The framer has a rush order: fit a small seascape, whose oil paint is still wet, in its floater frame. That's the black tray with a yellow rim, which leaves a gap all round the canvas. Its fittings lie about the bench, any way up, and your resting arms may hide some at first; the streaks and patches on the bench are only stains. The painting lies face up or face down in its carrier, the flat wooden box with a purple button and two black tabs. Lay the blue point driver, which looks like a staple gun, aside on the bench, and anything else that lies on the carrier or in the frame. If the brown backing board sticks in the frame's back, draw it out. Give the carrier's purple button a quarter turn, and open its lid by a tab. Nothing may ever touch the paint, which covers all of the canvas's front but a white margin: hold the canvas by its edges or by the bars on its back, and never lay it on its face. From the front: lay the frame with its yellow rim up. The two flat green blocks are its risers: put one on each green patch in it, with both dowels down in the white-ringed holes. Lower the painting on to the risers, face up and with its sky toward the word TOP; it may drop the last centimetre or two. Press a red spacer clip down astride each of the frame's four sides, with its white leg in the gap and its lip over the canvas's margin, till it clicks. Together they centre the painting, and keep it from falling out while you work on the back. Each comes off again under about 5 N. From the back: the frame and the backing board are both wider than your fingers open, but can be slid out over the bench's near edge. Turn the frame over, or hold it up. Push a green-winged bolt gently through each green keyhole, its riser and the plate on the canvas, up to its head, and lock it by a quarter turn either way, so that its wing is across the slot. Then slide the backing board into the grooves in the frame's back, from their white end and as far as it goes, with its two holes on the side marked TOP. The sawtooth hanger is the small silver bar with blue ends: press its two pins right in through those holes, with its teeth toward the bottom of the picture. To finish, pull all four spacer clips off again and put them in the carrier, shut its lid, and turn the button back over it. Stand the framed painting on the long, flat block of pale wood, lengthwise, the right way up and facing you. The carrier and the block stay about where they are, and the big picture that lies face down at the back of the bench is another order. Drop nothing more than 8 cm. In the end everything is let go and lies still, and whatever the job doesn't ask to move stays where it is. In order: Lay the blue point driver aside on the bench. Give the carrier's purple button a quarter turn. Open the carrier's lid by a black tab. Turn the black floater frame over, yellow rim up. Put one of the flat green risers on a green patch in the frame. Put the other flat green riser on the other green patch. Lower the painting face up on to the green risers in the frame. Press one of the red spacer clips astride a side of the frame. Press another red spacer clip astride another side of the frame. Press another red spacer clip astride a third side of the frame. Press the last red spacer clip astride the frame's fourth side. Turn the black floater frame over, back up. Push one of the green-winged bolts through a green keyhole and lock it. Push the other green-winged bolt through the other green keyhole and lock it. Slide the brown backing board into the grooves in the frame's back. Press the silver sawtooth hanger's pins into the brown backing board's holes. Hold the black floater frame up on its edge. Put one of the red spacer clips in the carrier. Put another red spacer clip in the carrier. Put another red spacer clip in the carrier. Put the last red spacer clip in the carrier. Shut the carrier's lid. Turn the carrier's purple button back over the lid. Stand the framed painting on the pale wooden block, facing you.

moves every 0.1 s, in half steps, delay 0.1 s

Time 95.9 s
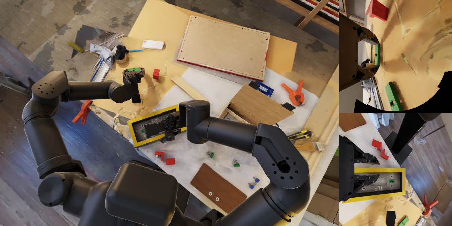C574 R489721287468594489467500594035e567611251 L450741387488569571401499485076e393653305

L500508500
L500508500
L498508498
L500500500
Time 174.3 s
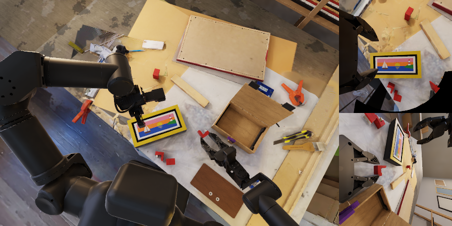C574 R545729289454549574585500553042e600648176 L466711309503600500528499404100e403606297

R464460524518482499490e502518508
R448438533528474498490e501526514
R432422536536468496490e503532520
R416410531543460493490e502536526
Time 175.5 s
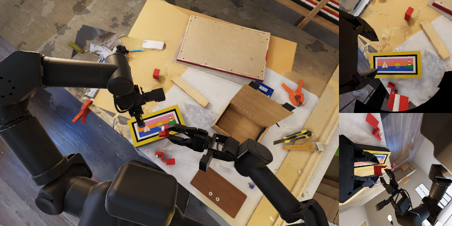C574 R494694285410537523482420557042e600662202 L466711309503600500528499404100e403606297

R479538485556446437490e489486585
R504546506556450435490e487476583
R524546530554456431490e483468581
R543538551552464431490e481462575
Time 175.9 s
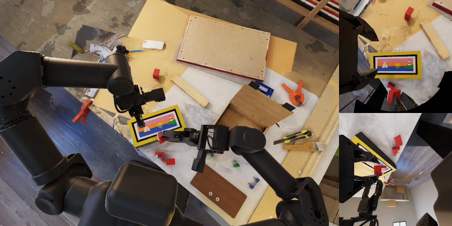C574 R494703284427567514434426514042e598659217 L466711309503600500528499404100e403606297

R552524565548470435490e480458567
R558510576546476439490e478456561
R557494580541480444490e479456551
R554484573535486452490e479460543
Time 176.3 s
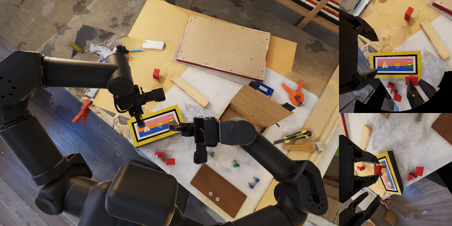C574 R506708298462587530408467478042e594651230 L466711309503600500528499404100e403606297

R544480565528490462490e482466533
R531482546522492471490e487474523
R518488527513496483490e491486513
R506496508504498494490e496494506
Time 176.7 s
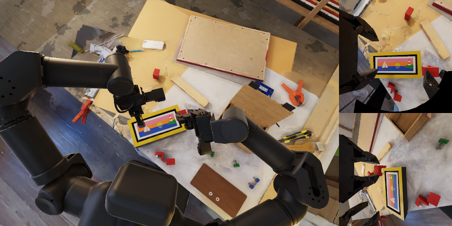C574 R515704311483587546405497469042e591645236 L466711309503600500528499404100e403606297

hold
hold
hold
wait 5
R500504500
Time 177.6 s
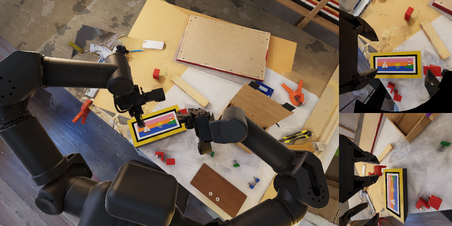C574 R515704311483587546405498468042e591645237 L466711309503600500528499404100e403606297

R500506502
R498508500
R498508500
R498508500
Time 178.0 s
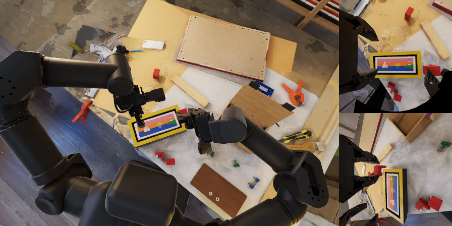C574 R515705311483587546405498468042e591645237 L466711309503600500528499404100e403606297

R498506500
R498508500
R498508500
R498508500
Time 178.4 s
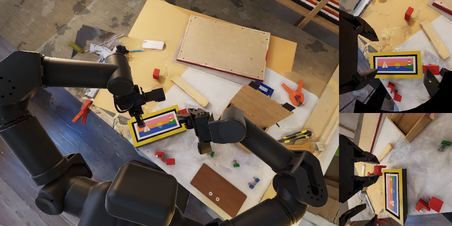C574 R515706311483587546405498468042e591646237 L466711309503600500528499404100e403606297

R496508500
R496508500
R498506498
R498506500
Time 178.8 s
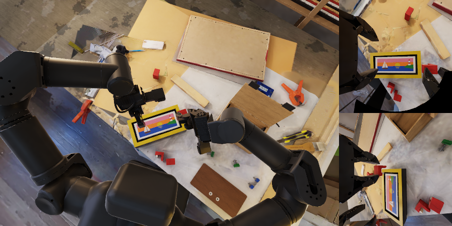C574 R515708311483587546405498468042e591646237 L466711309503600500528499404100e403606297

R498508500
R498508500
R498508500
R498508500
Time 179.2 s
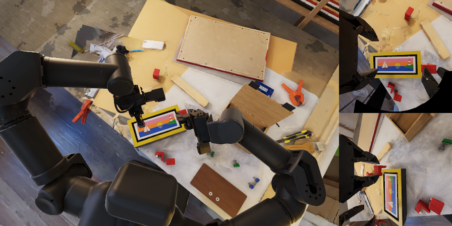C574 R515709311483587546405498468042e591647237 L466711309503600500528499404100e403606297

R498508500
R496508500
R496508500
R498508498
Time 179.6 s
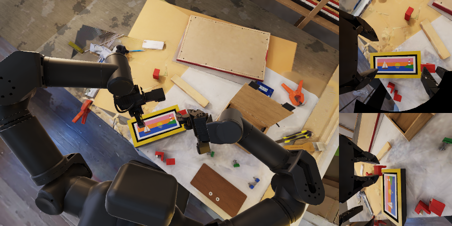C574 R515710311483587546405498468042e591648237 L466711309503600500528499404100e403606297

R498508498502500502490
R498508500
R498506500
R498504502
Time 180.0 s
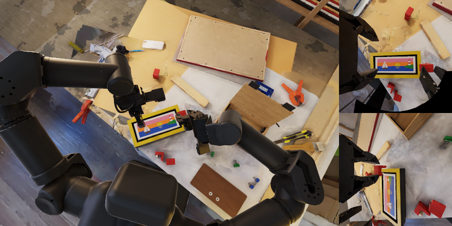C574 R515712311482587547405498468042e591649236 L466711309503600500528499404100e403606297

R498506500
R498506500
R498508500
R498508500
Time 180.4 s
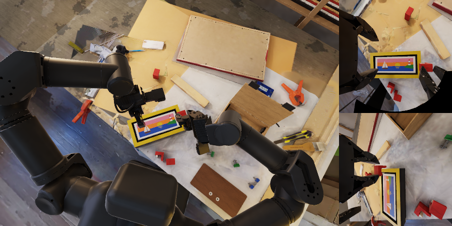C574 R515713311482587547405498468042e591649236 L466711309503600500528499404100e403606297

R498506500
R498506500
R498508500
R498508500
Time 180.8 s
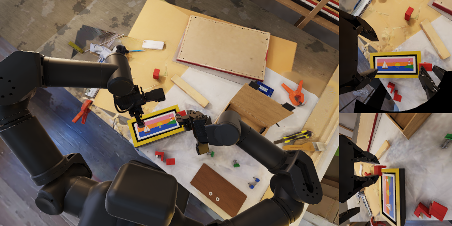C574 R515714311482587547405498468042e591650236 L466711309503600500528499404100e403606297

R498508500
R496508500
R498506500
R498506500
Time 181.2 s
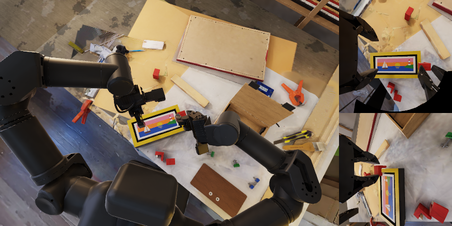C574 R514716311482587547405498468042e591651236 L466711309503600500528499404100e403606297

R498508500
R498508500
R498508500
R498508500
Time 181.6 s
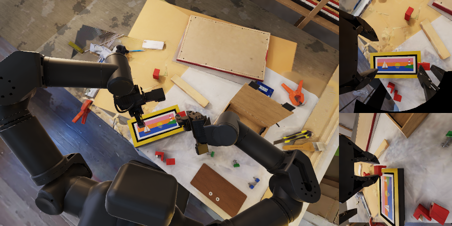C574 R514717312482587547405498468042e591651236 L466711309503600500528499404100e403606297

R498508500
R496506500
R496506500
R498508500502500502490
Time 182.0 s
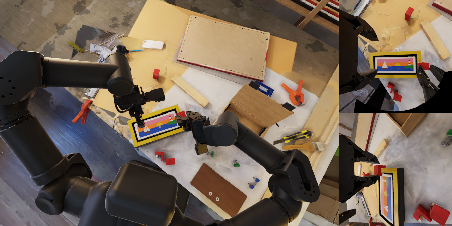C574 R514718312482587547405498468042e591652236 L466711309503600500528499404100e403606297

R498510500
R500508498
R500504500
R500506500
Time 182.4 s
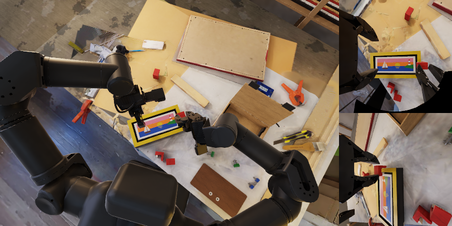C574 R514719312481586547405497468042e591653236 L466711309503600500528499404100e403606297

R500508500
R500508500
R498508500
R498508500
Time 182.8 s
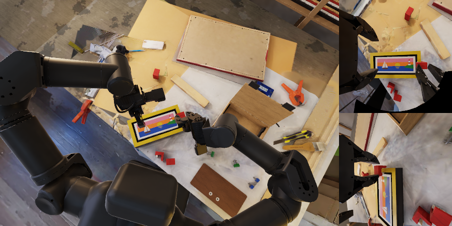C574 R514721312481586548405497468042e591654236 L466711309503600500528499404100e403606297

R498508498
R498508500
R498508500
R498508498
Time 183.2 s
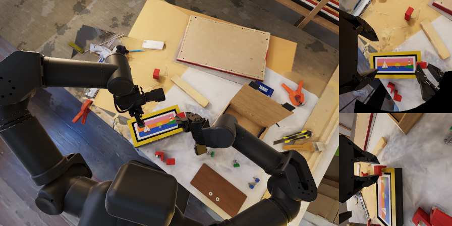C574 R514722312482586548405498468042e591654236 L466711309503600500528499404100e403606297

R498510498
R498510498
R498510498
R500512498
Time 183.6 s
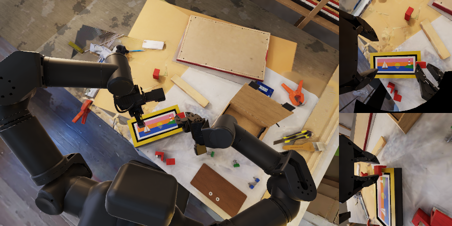C574 R514723312481586548405497468042e591655236 L466711309503600500528499404100e403606297

R500512498
R500510498
R500508498
R500508498
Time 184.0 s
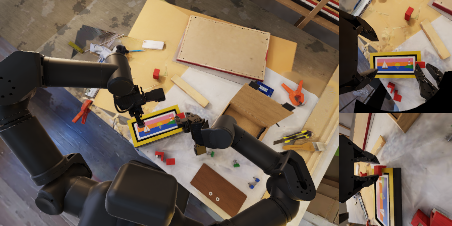C574 R514724312481586548405497468042e591656235 L466711309503600500528499404100e403606297

R500510498
R500510498
R500508500
R500510498
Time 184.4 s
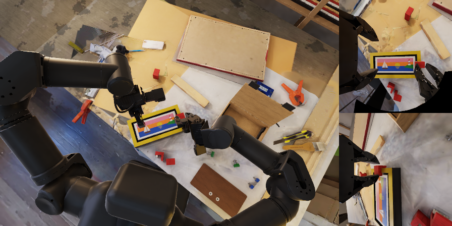C574 R514725312481586548405497468042e591656235 L466711309503600500528499404100e403606297

R500512498
R500500500
R500500500500500500490
hold
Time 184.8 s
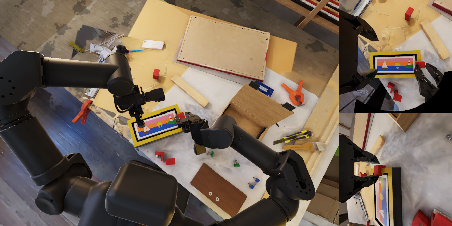C574 R514725312481586548405497468042e591656236 L466711309503600500528499404100e403606297

hold
hold
hold
R500502500500500500516 L500500500500500500460
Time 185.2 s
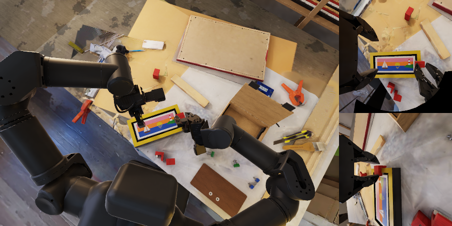C574 R514725312481586548405497468042e591656235 L466711309503600500528499404100e403606297

R500502500500500500516 L500500500500500500460
R500500498500500500514 L500500500500500500460
R500500500500500500506 L500500500500500500475
L500500500500500500488
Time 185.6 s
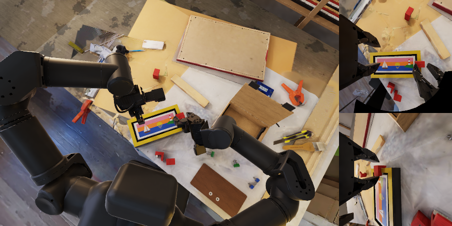C574 R514725312481586548405497468055e591656235 L466711309503600500528499404059e403606297

L500500500500500500495
hold
hold
hold
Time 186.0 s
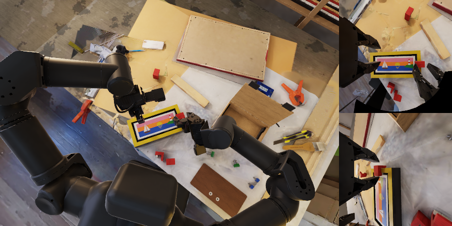C574 R514725312481586548405497468056e591656235 L466711309503600500528499404051e403606297

hold
R500494500
R500488500
R500484500
R500484502
R500486502
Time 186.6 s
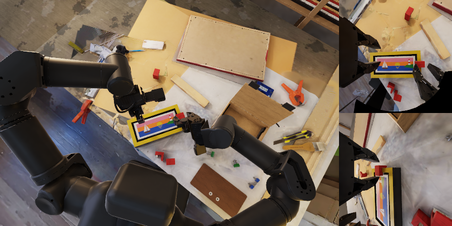C574 R514724312481586548405497468056e591656236 L466711309503600500528499404051e403606297

R500486500
R500486500
R500488502
R502488502
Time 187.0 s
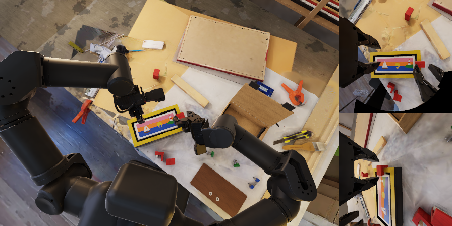C574 R513722312481586548405497468056e591654236 L466711309503600500528499404051e403606297

R502488500
R502488502
R502490502
R500490500
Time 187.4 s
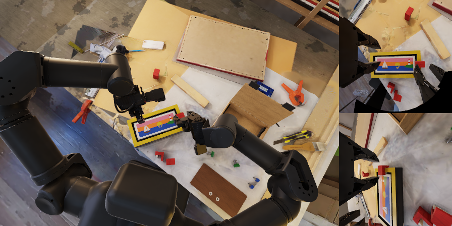C574 R514720312481586548405497467056e591654236 L466711309503600500528499404051e403606297

R500488500
R500488502
R502488502
R502490500
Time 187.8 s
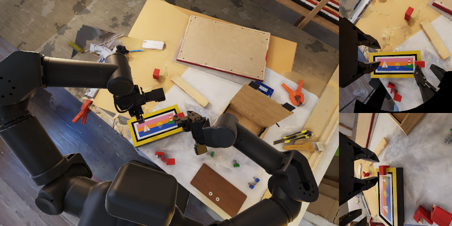C574 R513719312481586548405497468056e591653236 L466711309503600500528499404051e403606297

R502492502
R502494502
R500496500
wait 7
L503504516506514504500
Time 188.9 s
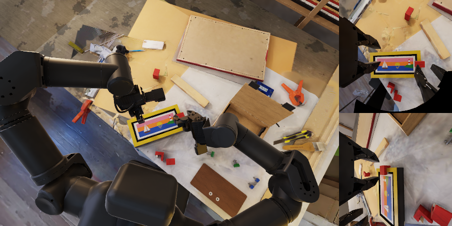C574 R514718312481586548405497467056e591653236 L466711309503600500528499404051e404607298

L506508532511530511500
L510510535511536513500
L512512533511536513500
L512512533511534513500
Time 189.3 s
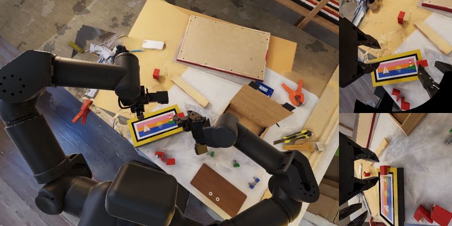C574 R514718312481586548405497468056e591653236 L467713316496600508507508401051e409608300

L512512531509536513500e540494502
L512512531509536513500e538488498
L506510534513536513500
L506512534513534513500
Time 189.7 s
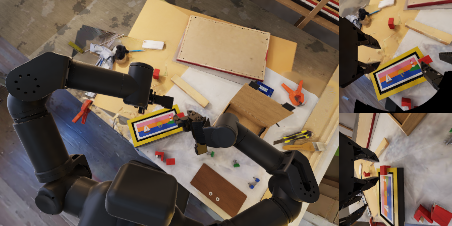C574 R514718312481586548405497468056e591653236 L469715325491598519480516403051e416608301

L506516530511534515500
L508516531511536515500e533484492
L506514532511536515500e529482490
L504510536511534515500
